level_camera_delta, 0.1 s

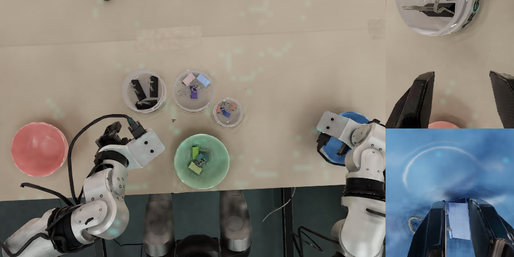R 377 700 -39, 22 97 -5, 48 -6 88, 16. L -149 599 -24, -4 90 44, 40 42 -81, 44. Camera 722, -1 100 -2, 100 1 0

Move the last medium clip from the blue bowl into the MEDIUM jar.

R498491501500499500484 L445507481503487504501
